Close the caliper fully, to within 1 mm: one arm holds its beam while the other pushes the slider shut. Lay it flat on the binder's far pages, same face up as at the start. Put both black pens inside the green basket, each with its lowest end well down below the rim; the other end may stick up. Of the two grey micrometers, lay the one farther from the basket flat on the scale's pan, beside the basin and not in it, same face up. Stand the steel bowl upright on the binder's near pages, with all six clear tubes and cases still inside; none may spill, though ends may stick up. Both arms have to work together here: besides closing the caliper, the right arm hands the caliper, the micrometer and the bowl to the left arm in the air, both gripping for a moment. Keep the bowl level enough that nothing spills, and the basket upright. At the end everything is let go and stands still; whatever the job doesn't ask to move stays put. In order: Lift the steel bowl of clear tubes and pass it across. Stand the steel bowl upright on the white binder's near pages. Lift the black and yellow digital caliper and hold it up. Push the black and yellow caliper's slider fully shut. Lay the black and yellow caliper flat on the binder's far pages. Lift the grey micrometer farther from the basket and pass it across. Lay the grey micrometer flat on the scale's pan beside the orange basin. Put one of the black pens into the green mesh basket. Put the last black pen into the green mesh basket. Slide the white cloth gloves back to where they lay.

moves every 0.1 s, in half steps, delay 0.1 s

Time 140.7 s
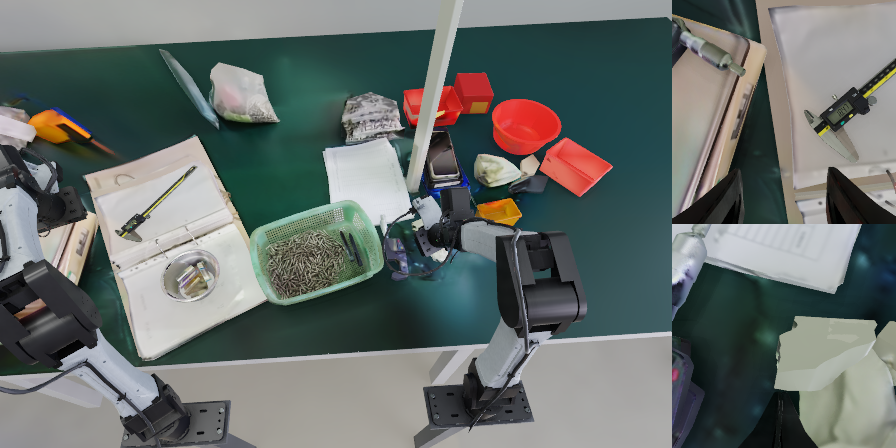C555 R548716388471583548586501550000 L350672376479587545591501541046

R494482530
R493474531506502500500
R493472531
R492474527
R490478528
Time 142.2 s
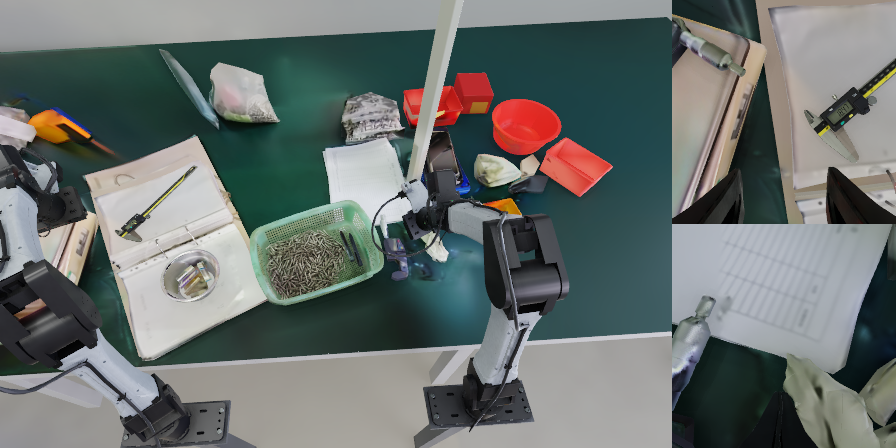C555 R542713398471583547586502550000 L350672376479587545591501541046

R503438510
R506412506505504498500
R510384508508504496500
R525376503506508494500
R536392494503512492500
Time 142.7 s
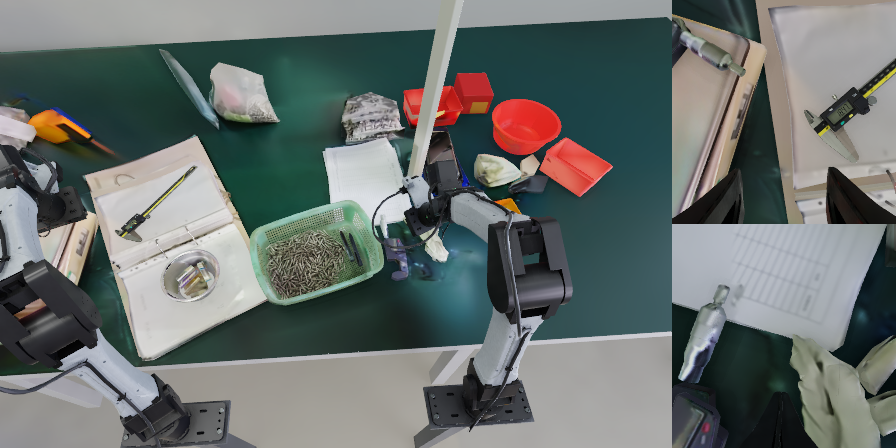C555 R543706395473587540587504550000 L350672376479587545591501541046

R543418488499512491500
R533442497503510492500
R535446502505512493500
R535448498503510492500
R535444498505510493500
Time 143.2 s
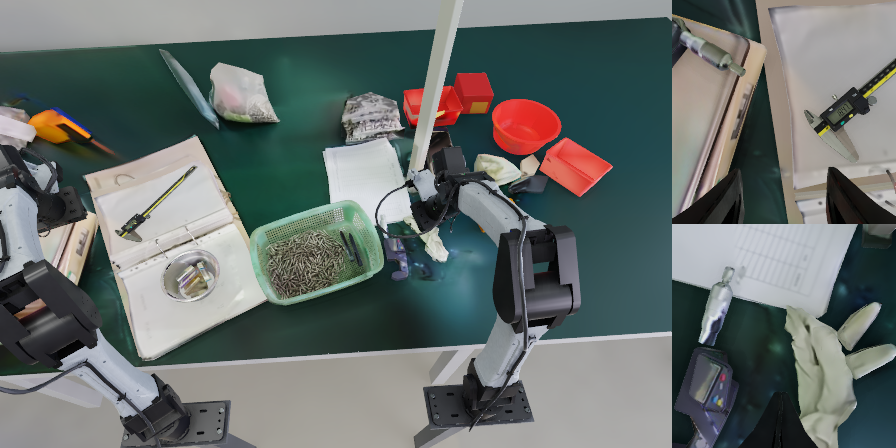C555 R547699390478591534588504547000 L350672376479587545591501541046

R532442501506510494500
R529446502508510495500
R526448503508508495500
R527450501506508494500
R527450501506508494500
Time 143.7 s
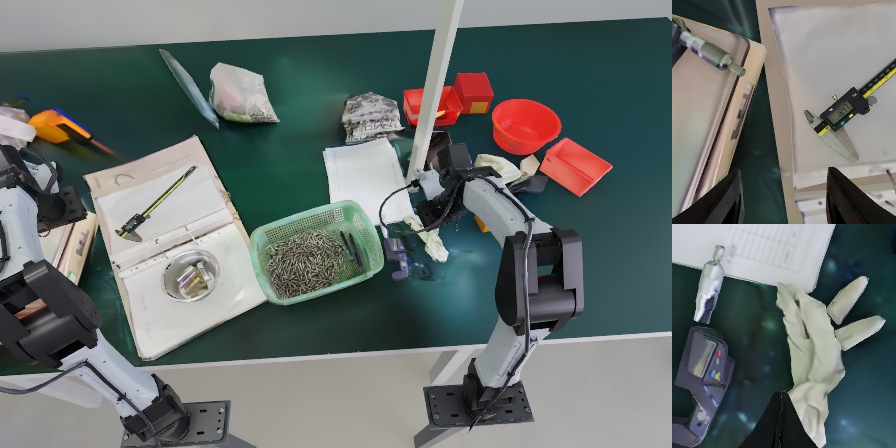C555 R550697388481593530590504544000 L350672376479587545591501541046

R526452505508508495500
R523454508510508495500
R518456509511506498500
R516458510511506498500
R516458510511506498500
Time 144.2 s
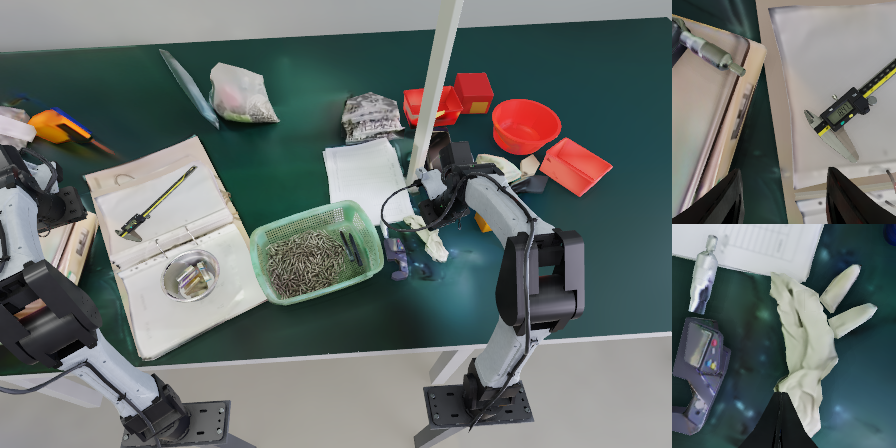C555 R552696387483594528590503543000 L350672376479587545591501541046

R516460510511506498500
R514460509511504498500
R512464509509504499500
R507478505504502499500
R504494501
hold
